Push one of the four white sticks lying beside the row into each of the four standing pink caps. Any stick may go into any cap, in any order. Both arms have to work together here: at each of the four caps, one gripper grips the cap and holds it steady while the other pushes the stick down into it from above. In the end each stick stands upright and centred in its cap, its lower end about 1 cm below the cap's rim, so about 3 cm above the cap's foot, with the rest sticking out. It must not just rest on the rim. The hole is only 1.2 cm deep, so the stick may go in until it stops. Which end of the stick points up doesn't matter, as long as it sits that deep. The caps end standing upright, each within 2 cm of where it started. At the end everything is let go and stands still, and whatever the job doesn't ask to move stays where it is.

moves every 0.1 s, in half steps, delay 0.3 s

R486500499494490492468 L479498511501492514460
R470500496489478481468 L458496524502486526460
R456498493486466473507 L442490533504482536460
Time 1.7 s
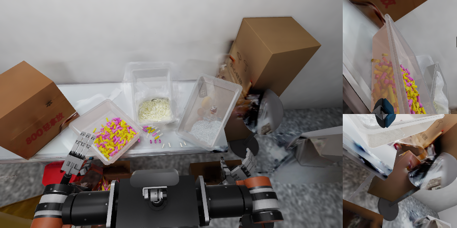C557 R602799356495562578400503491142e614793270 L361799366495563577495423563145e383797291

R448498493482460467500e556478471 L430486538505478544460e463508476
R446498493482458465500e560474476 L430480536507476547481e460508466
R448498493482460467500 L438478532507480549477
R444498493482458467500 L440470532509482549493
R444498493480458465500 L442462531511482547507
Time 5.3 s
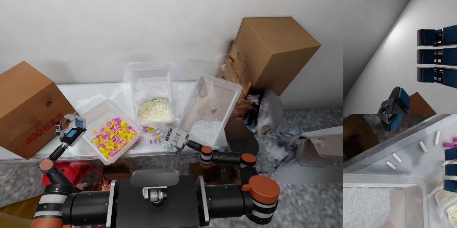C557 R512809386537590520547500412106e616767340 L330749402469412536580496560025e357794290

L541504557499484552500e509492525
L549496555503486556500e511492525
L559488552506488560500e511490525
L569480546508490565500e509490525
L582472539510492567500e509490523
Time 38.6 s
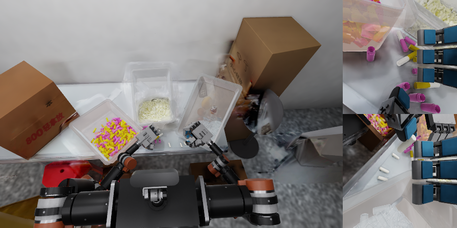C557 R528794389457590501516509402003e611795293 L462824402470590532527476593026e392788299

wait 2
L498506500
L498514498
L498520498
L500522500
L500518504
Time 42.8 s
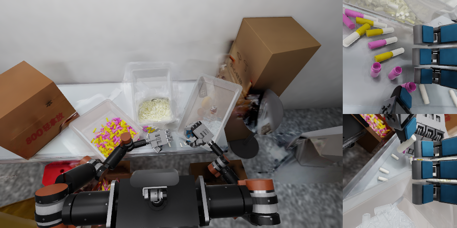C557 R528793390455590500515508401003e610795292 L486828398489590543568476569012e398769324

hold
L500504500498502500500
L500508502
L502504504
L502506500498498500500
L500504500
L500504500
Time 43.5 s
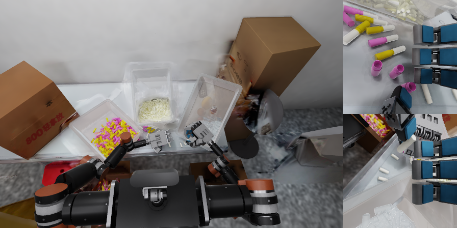C557 R528793390455590500515508401003e610795292 L486830398489590542569476568012e399768325

Le502490508
hold
hold
hold
hold
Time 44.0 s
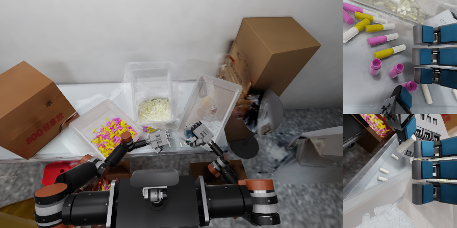C557 R528793390455590500515508401003e610795292 L487830398489590541568477569011e400766326

hold
hold
hold
L498500498500500500517
L496500496500500500517
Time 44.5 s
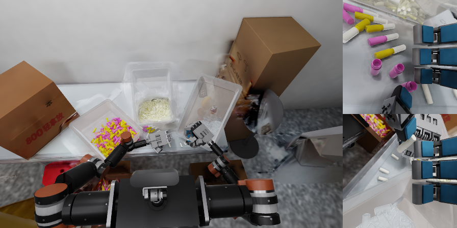C557 R528793390455590500515508401003e610795292 L487831398489590541568477569011e400766326

L492500494500502500508
L491500491
L494488494
L500476496
L500472498
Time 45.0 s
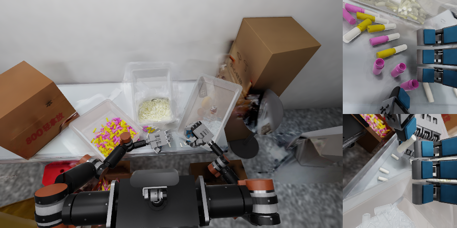C557 R528793390455590500515508401003e610795292 L485830397489590541569477569024e397768325

L500472498
L478476493507500512500
L455480485515498523500
L433476474524500534500e383444549
L442480470522506531500e416468525
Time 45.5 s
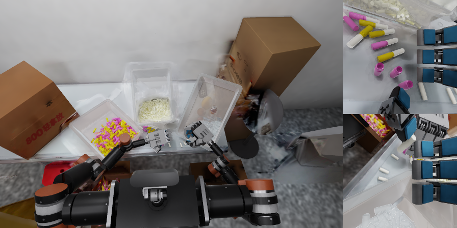C557 R528793390455590500515508401003e610795292 L484824396487590541569478569024e390771325

L443470477524506528500e447516483
L429486478526502534500
L413504481528498540500
L415518485526498538500
L419528487524498538500
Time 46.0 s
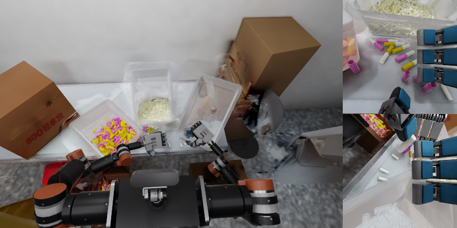C557 R528793390455590500515508401003e610795292 L466819392462572557574487566026e372771324

L436532496516500527500
L456534503509500515500
L467530514504500506500e495512484
L479528517500500502500e498506492
L485518515
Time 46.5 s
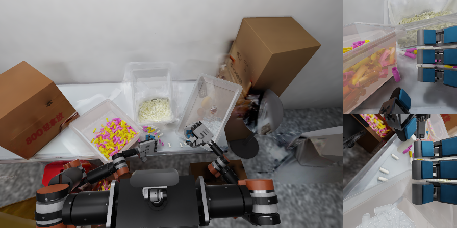C557 R528793390455590500515508401003e610795292 L448825392444547568575495566026e367780315

L489508515
L495504510
L498502504
hold
Le502506492
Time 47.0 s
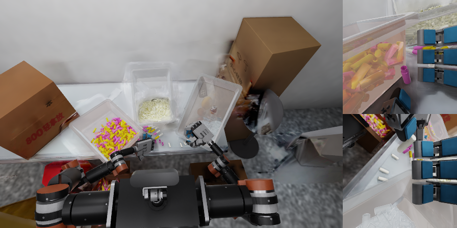C557 R528793390455590500515508401003e610795292 L442830397442545568575497566026e365780315

L504500496e504506492
L504500494
L504498494
L504500494
hold
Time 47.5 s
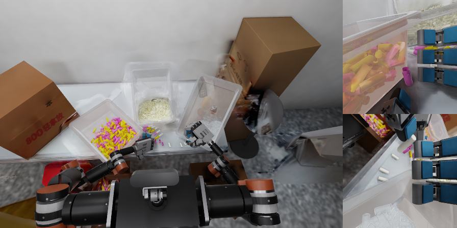C557 R528793390455590500515508401003e610795292 L441830398442544568575497566026e365780315

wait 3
L500500502500500500495
L500500504500500500495
L500500506
L498500506
L498498504
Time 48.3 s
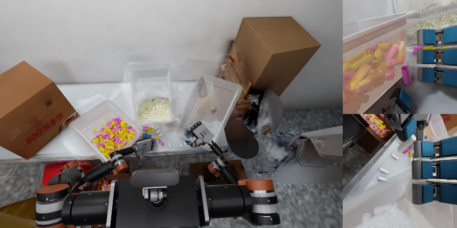C557 R528793390455590500515508401003e610795292 L442830397443545568575496566019e365780315

L500500502
L500500504
L500500506
L498500506
L498500504e504504496
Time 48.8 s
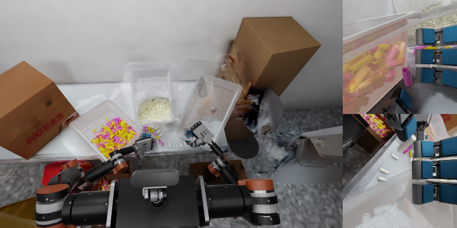C557 R528793390455590500515508401003e610795292 L441830398443545568575496566019e365779315

L498500504e506506494
L500500504
L500500506
L500500506
hold
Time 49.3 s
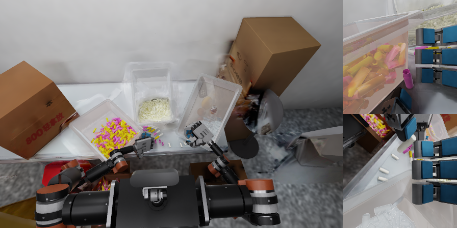C557 R528793390455590500515508401003e610795292 L441830399443545568575496566019e366779315

L500498504
L498498504
L498500504
L498500506
L500500506
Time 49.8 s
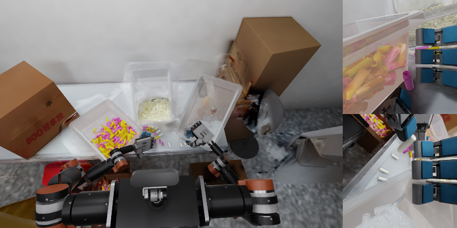C557 R528793390455590500515508401003e610795292 L441830401443545568575496566019e366779316

L500500506
hold
L500500502
L498500504
L498498506
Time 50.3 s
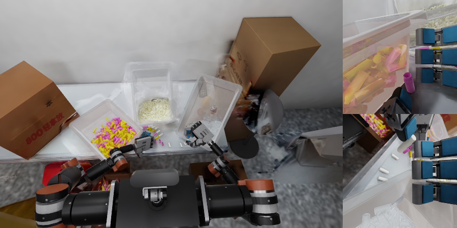C557 R528793390455590500515508401003e610795292 L440830402443545568575496566019e366778317

L498498506
hold
L500500504
L500500504
L500500500
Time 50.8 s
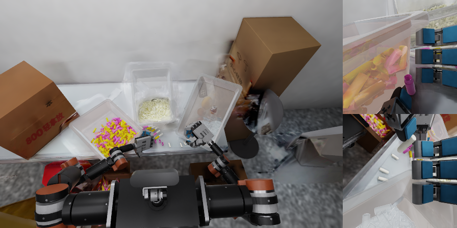C557 R528793390455590500515508401003e610795292 L440830403443545568575496566019e366777318

hold
hold
hold
hold
hold
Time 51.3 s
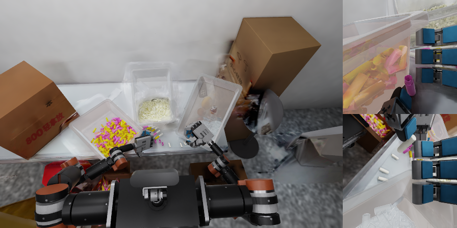C557 R528793390455590500515508401003e610795292 L440830403443545568575496566019e366777318

L500500502
L500500504
L500500506
L500500504
hold
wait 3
